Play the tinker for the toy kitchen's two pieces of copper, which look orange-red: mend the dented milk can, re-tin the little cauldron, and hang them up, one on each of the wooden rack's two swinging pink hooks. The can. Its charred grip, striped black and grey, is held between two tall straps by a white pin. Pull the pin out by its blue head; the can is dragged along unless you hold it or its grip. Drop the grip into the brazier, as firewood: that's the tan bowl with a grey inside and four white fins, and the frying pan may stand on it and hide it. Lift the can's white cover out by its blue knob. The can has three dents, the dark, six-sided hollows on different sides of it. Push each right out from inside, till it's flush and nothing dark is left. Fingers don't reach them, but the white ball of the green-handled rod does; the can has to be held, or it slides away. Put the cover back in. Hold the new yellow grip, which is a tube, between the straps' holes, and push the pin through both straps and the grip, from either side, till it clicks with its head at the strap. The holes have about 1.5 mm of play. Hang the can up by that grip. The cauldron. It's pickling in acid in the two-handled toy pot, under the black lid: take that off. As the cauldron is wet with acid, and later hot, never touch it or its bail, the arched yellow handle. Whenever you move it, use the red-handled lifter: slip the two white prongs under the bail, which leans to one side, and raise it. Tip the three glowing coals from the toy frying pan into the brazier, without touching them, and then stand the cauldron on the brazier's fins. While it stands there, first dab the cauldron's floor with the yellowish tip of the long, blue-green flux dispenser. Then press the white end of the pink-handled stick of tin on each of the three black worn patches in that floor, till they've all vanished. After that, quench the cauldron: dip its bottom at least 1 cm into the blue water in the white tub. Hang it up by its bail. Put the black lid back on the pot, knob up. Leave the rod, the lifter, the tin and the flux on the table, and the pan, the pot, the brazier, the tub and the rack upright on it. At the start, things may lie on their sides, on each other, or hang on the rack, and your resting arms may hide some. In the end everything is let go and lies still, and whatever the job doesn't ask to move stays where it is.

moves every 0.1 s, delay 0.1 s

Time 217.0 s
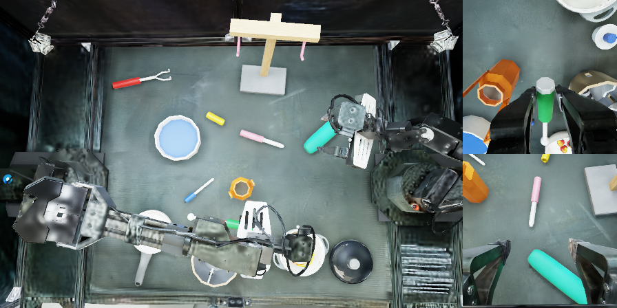C585 R551679272440580508485499401064 L508686225506600507493508401020

R501500506501503500500 L494516505496504505490
R501500506501503500500 L494515504496504505490
R501501505 L494515505496504505490
R501500505502502500500 L494515505497504505490
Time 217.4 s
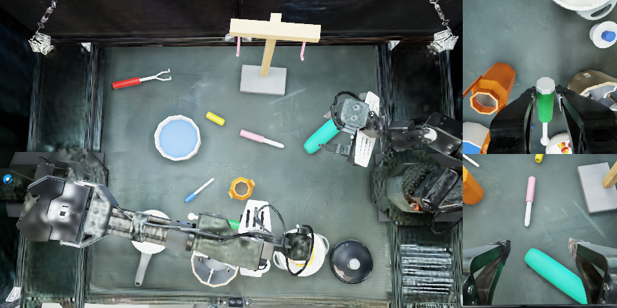C585 R552678273440580510482499402064 L508689224505600504490504401020

R501502504 L494512505498503504490
R499502502 L495510506498502504490
R498503502 L495508506498502504490
R498503501 L495506506498502503490
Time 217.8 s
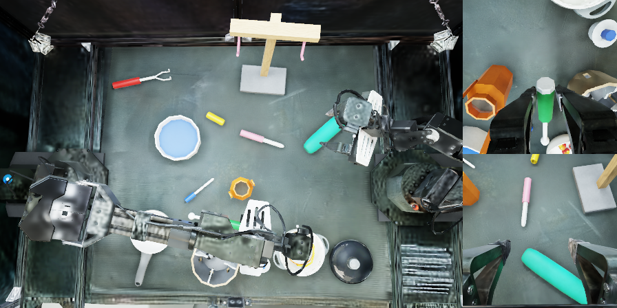C585 R553678274440579513480501402064 L508691223504600502488503401020

R498503501 L495505507499501503490
R499503500 L495505507499501503490
R498502500 L496503506
R498501499 L497503504
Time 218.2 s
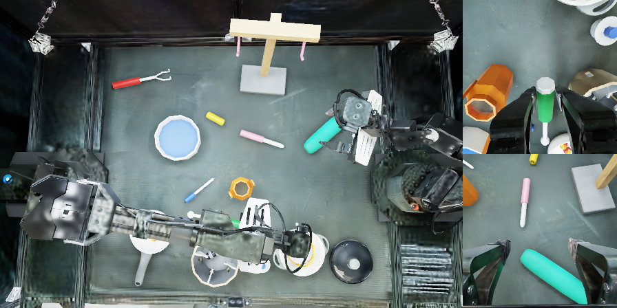C585 R552678275440579513480501402064 L507692224502600501488502401020

R499501500 L498501501
hold
hold
hold
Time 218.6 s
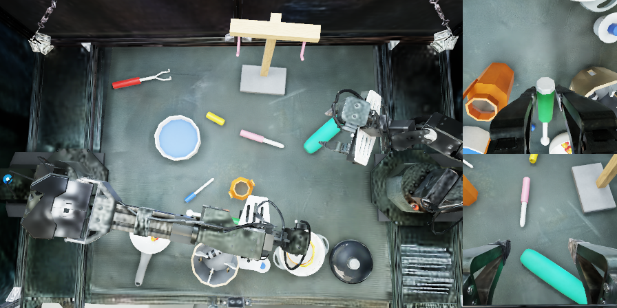C585 R552678275441579513480501402064 L506693225501600501487501401020

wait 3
L489491505501504501490
L479483511503508502490
L472475516503510502490
L470473518503510502490
L468474519504509502490
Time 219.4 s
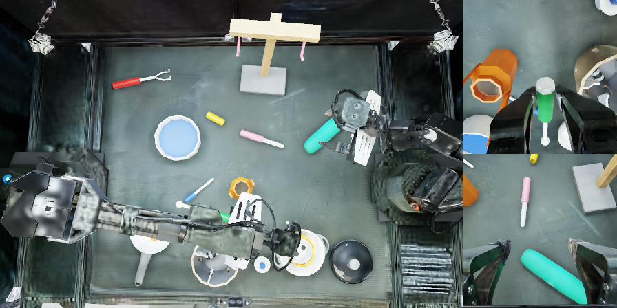C585 R552678275441579513480501402064 L499688228497600503477503403020

L480483513503505501490
L477487513503506502490
L471489515503509502490
L465487519503510503490
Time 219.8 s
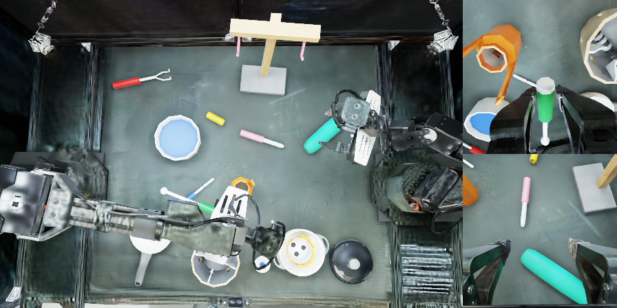C585 R552678275441579513480501402064 L490683233495600507467505406020

L465494521504510503490
L464503521504511504490
L464508519503511504490
L477506512502507502490
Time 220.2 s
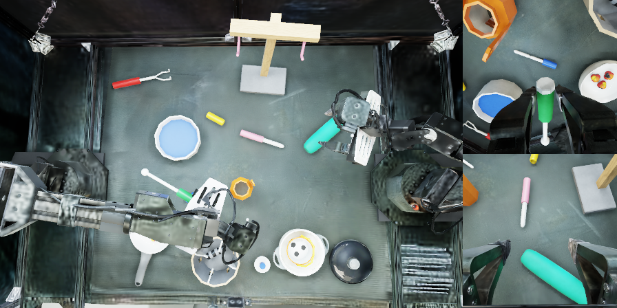C585 R552678275441579513480501402064 L477681240491599512454506412020

L478511512502506502490
L473516513502508503490
L469520515502509504490
L480514511502506503490
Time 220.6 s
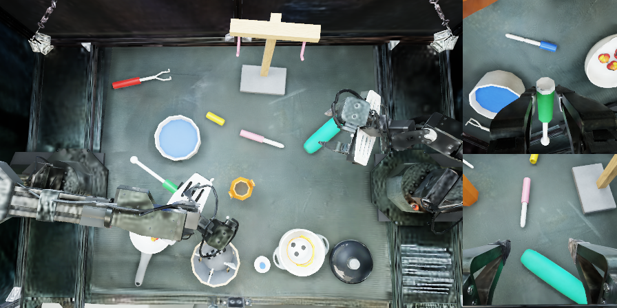C585 R552678275441579513480501402064 L467685244489598515444506417020

L479516510502505503490
L474521511502507503490
L469524513501509504490
L480517509501506503490
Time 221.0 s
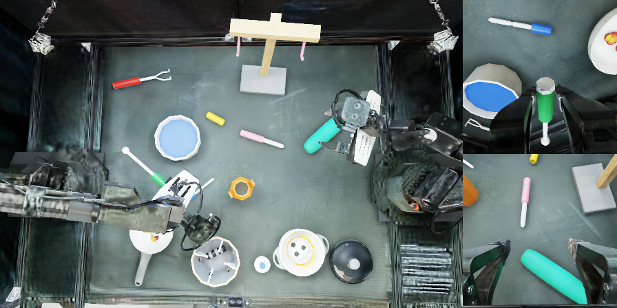C585 R552678275441579513480501402064 L459691247487598517437506423020

L479517509501505503490
L474521510501507503490
L468524511501508504490
L479517508501506503490
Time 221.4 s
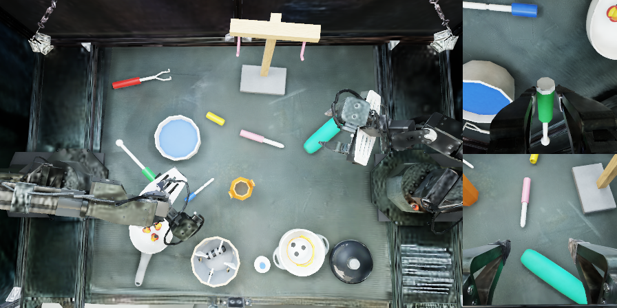C585 R552678275441579513480501402064 L450697250486597519430504429020

L483520507501504503490
L484525507501504503490
L483527506500504503490
L487520505500503503490
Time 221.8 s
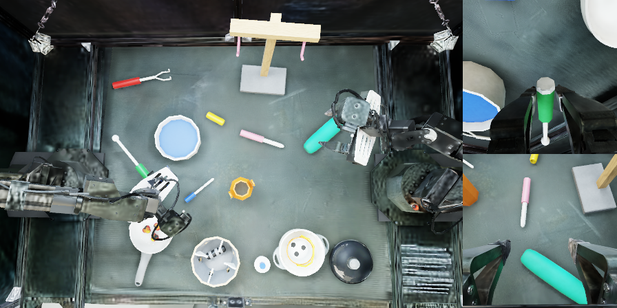C585 R552678275441579513480501402064 L444703252485597520426503433020

L492519503
L496519502
L497520502
L497517502
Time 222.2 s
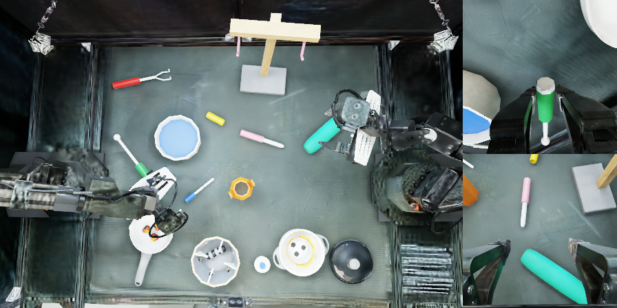C585 R552678275441579513480501402064 L442708253486597520424502435020

L497515502
L497514501
L496514501
L496514502
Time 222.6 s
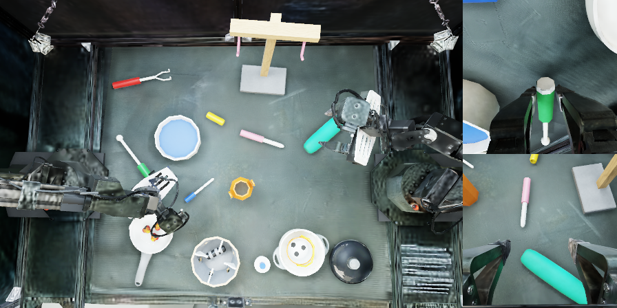C585 R552678275441579513480501402064 L442712253486597520424502435020

L496513502501499502490
L496509501
L496507501
L496506502501499503490
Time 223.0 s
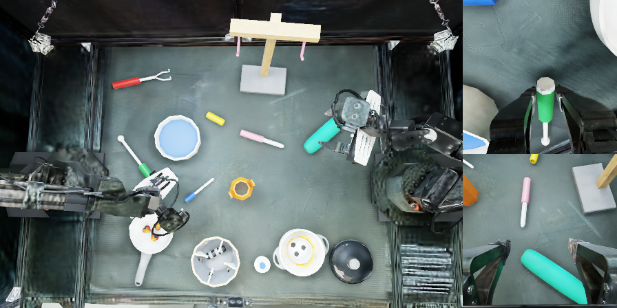C585 R552678275441579513480501402064 L442714253486597520424503435020

L497505502501499503490
L496505501501499503490
L498504501
L499502501
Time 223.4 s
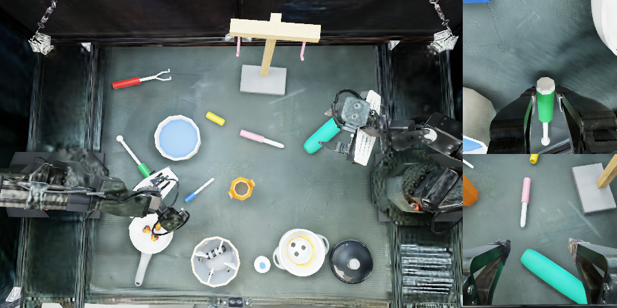C585 R552678275441579513480501402064 L441715253484597521424501435020

hold
hold
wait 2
L500500500500500500520
L500500500500500500520
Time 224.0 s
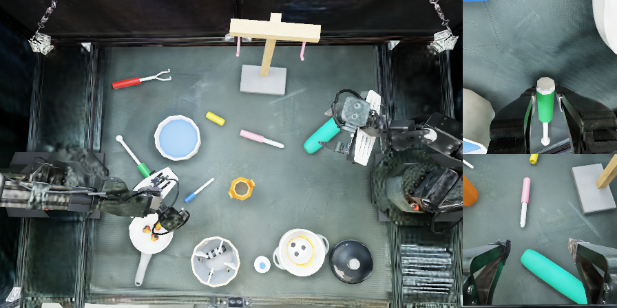C585 R552678275440579513480501402064 L441715254483596521424501435021

L500500500500500500516
hold
hold
hold
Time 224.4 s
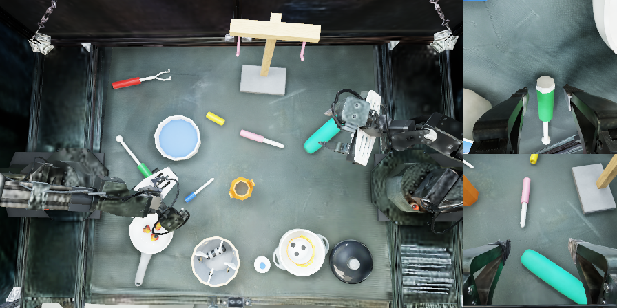C585 R552678275440579513480501402064 L441715254483596521424501435039

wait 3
L501485500
L502469498
L511458494500493498500
L521455489501488495500
L528466486501483494500
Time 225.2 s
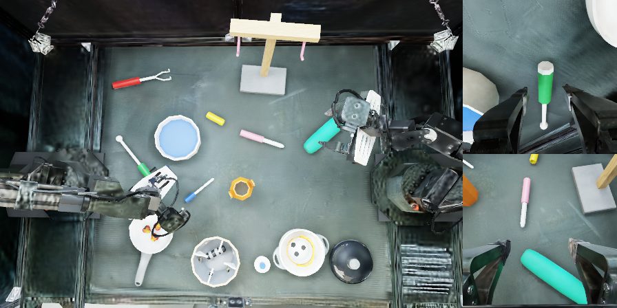C585 R552678275440579513480501402064 L443706253483596521428502431039

L531476484501481493500
L531485483501481494500
L531488483502481494500
L531490483501481494500
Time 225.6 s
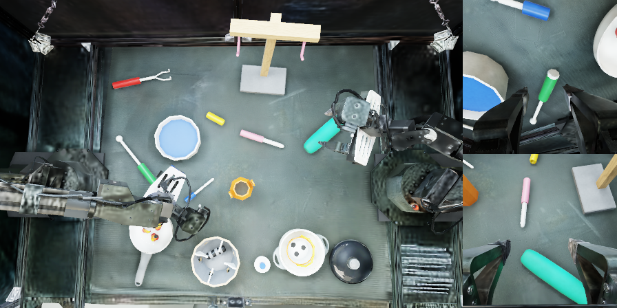C585 R552678275440579513480501402064 L453698249485597519449509415039

L531490482501480494500
L530490482501480494500
L530490481501481494500
L530491480500481494500
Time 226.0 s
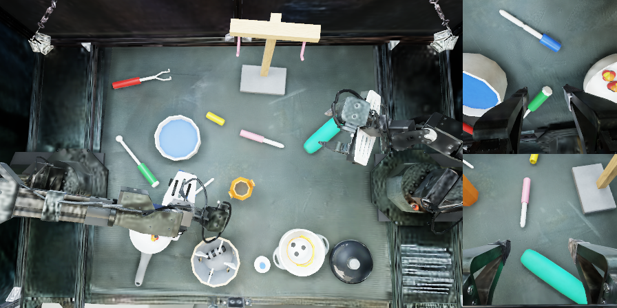C585 R552678275440579513480501402064 L462695244486597518474514404039

L530491480500481494500
L528491480500480495500
L528491480500480495500
L528491479500480494500
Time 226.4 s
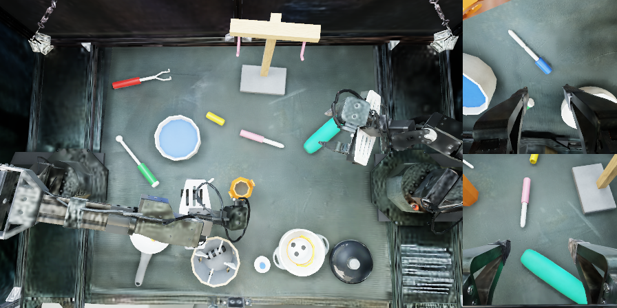C585 R552678275441579513480501402064 L472694238487598516502517401039

L527491479500480494500
L526491479500481494500
L526491479500481495500
L525491479500480495500
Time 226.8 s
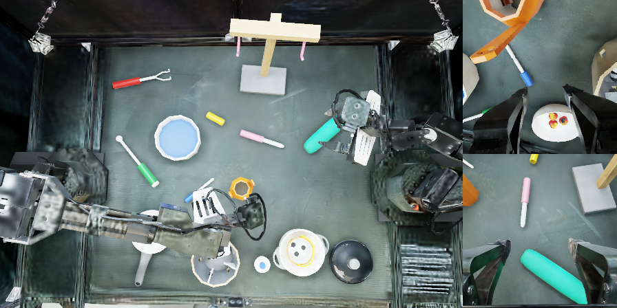C585 R552678275441579513480501402064 L481692231488598514530517406039

L524492479500480494500
L523492479499480494500
L523492478499481495500
L523492478499480495500
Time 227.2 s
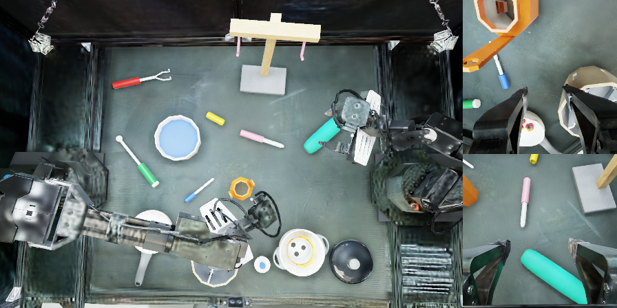C585 R552678275441579513480501402064 L489692224490599512555516418039

L522492478499480495500
L521492477499480495500
L520492478499481495500
L518492477499481495500
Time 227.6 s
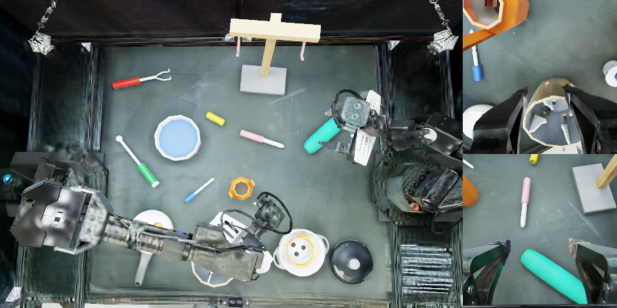C585 R552678275441579513480501402064 L497692218491599510576513437039

L518492479499480495500
L517492477498480495500
L516493478498480495500
L515494479498480496500
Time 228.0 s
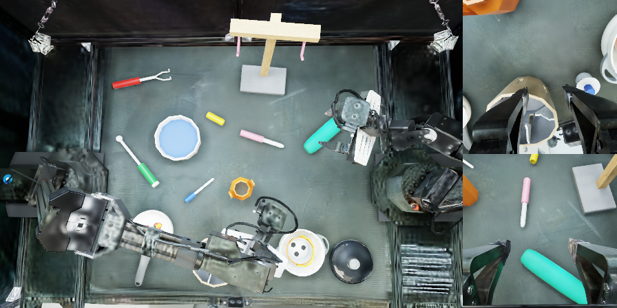C585 R552678275441579513480501402064 L504693211493599507591510460039

L514493478498481496500
L513493479498480496500
L512493478498480496500
L510493478498481496500
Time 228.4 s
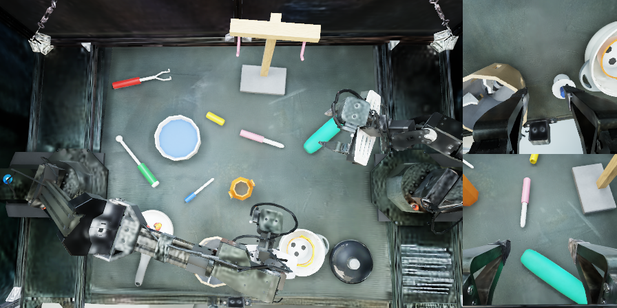C585 R552678275441579513480501402064 L510694204494600505599506487039

L509493479498481496500
L505491485498488497500
L504492486498490497500
L504492486498489497500
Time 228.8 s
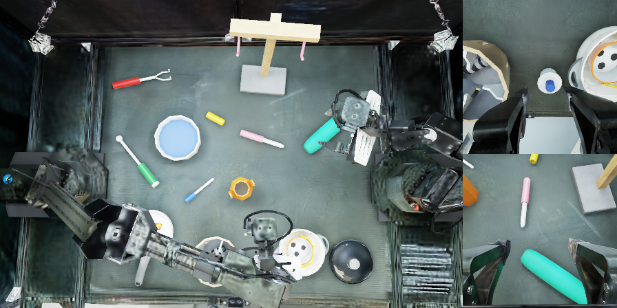C585 R552678275441579513480501402064 L514695199496600502599504509039

L504492487498489497500
L502491488498494498500
L502492489499494498500
L502492489499491498500
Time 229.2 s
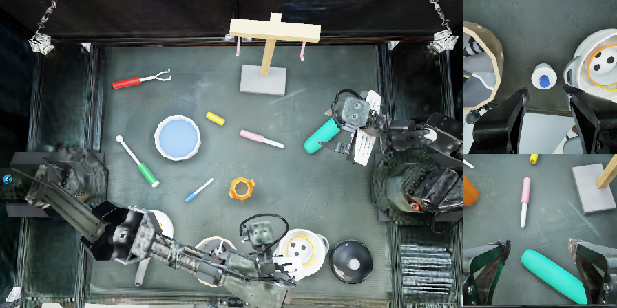C585 R552678275441579513480501402064 L516696197496600501597503522039

L502491487498490497500
L501491487498491497500
L501490489498496498500
L500490492
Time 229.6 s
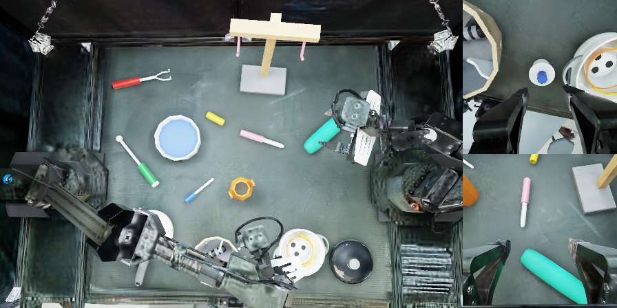C585 R552678275441579513480501402064 L517696194497600500594503535039

L498490494
L499489496
L499489495
L498489495
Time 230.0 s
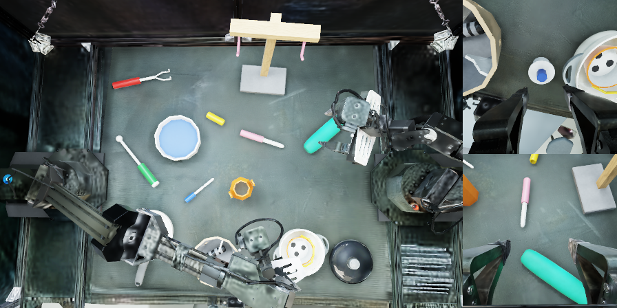C585 R552678275441579513480501402064 L517696194497600499594503535039

L499491496
L499491497
L499491498
L500493500
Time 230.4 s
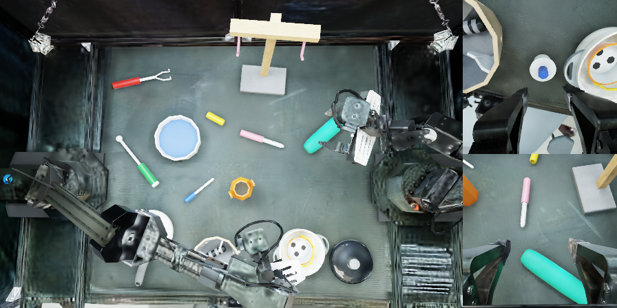C585 R552678275441579513480501402064 L517695193497600499594503534039

L500496500
L501497500
L501498500
hold
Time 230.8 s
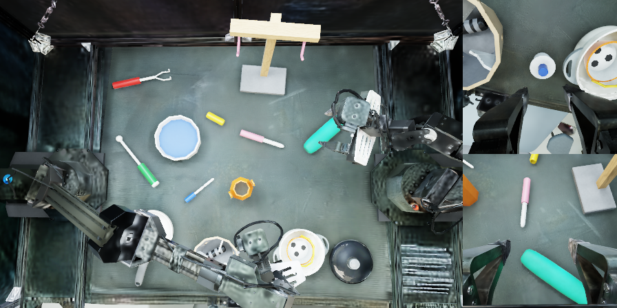C585 R552678275441579513480501402064 L517694192498600499594502534039

hold
hold
hold
hold
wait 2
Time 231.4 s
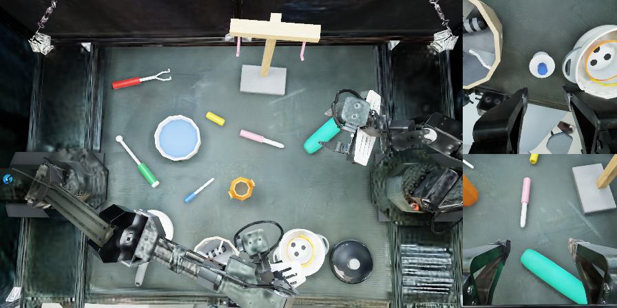C585 R552678275441579513480501402064 L517693192499600499594502534039

hold
L499503500
L499514500501500500491
L500523500501500500491
L500519500500500499494
L500514499
L500511499
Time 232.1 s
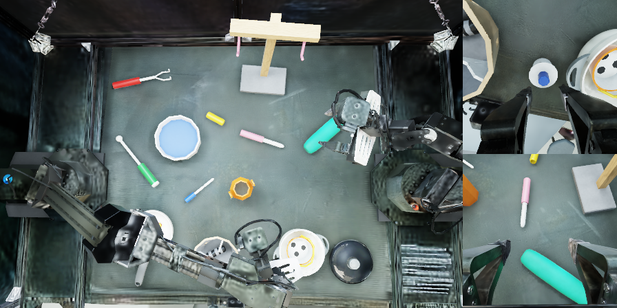C585 R552678275441579513480501402064 L517701192498600499594502535030

L499509500
L499506500
L499503500
L499503500
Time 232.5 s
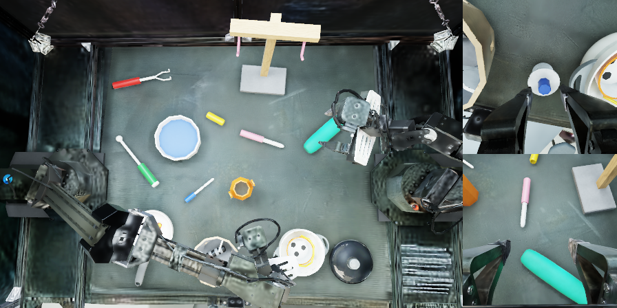C585 R552678275441579513480501402064 L517706192498600499594502535030

L499503500
L500503500
L500500500
hold
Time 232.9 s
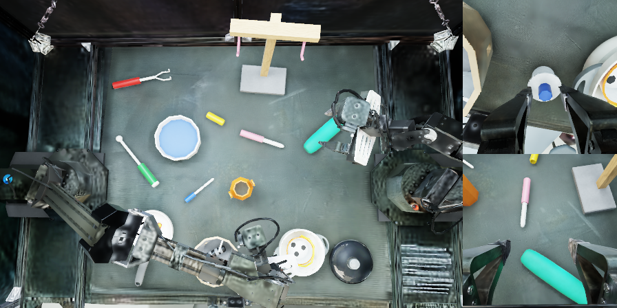C585 R552678275441579513480501402064 L517709192498600499594502535030

L499498500
L499497501
L499497500
L499498499
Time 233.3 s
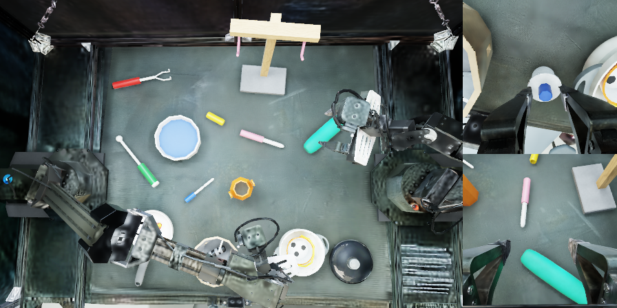C585 R552678275440579513480501402064 L517709193498600499594502535030

L499498499
hold
hold
hold
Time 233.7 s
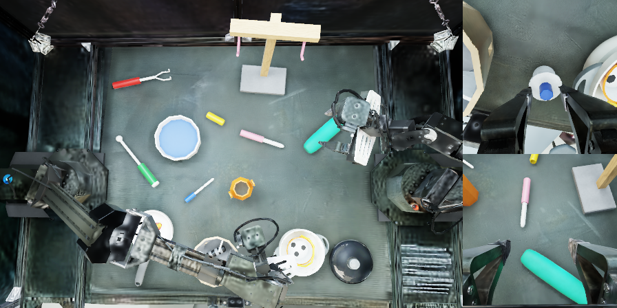C585 R552678275440579513480501402064 L517708192499600499594502535030

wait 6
L501500500500500500471
L501499500500500500471
L501500500500500500485
L501500500500500500487
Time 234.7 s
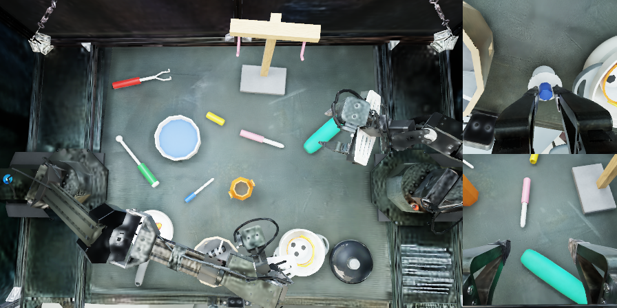C585 R552678275440579513480501402064 L517708192499600499594502535015

L501501500500500500487
L501501500500500500487
hold
L499503501
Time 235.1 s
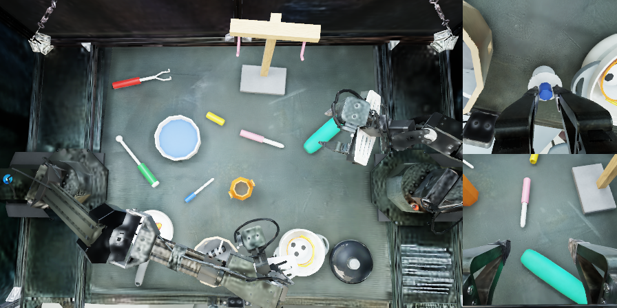C585 R552678275440579513480501402064 L517708192499600499594501535015

L499503500
L500502500
L499488501
L499474500
L500463506500505501490
L500461510500511501490
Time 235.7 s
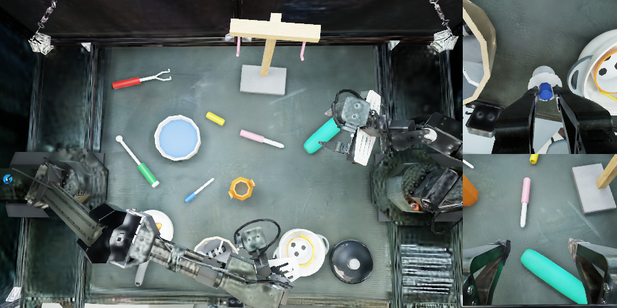C585 R552678275440579513480501402064 L517701192499600499594501534014

L499471516500516501490
L501480522500518500490
L502486525500520500490
L501484526500520499490
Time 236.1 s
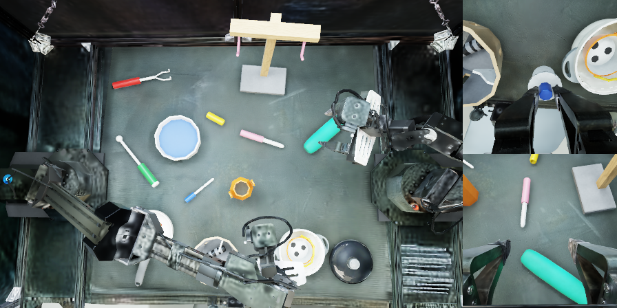C585 R552678275440579513480501402064 L516693196498600500599502512014

L499481525500520499490
L499482524500520499490
L499483525500520499490
L498483526500520499490
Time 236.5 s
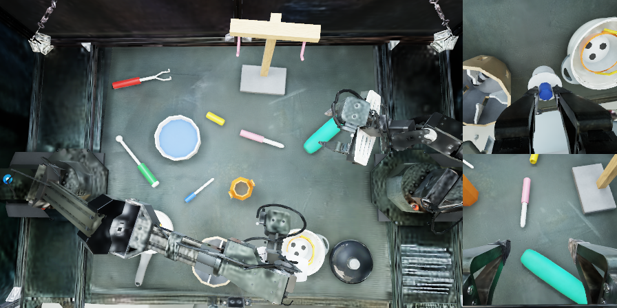C585 R552678275440579513480501402064 L515689204498600500599502485014

L498484526500520499490
L498484525500520499490
L497485525500520499490
L496485526500520499490
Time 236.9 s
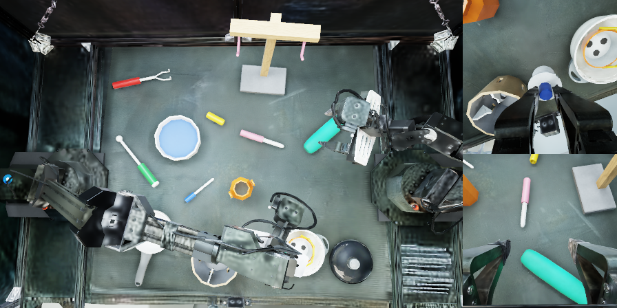C585 R552678275440579513480501402064 L514685212497600500591503458014

L496484526500520499490
L496485526500520499490
L495486525500520499490
L494487526500520499490
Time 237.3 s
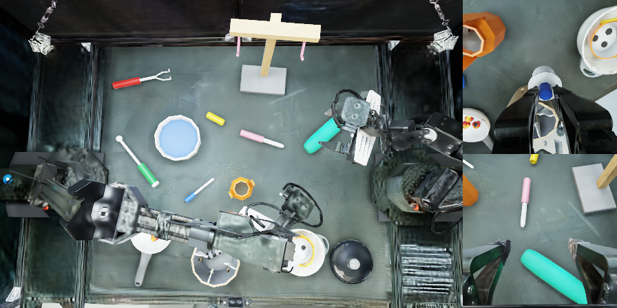C585 R552678275440579513480501402064 L512682220497600501576503435014

L494486526500520498490
L493486527500520499490
L489488532500517499490
L486493535500513499490
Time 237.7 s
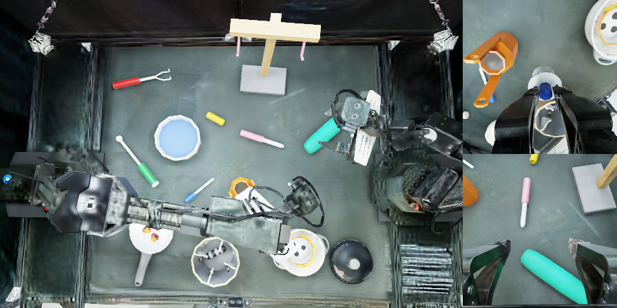C585 R552678275440579513480501402064 L509679229497600501556502417014

L490494528500507498490
L491496524
L490499521
L491499521
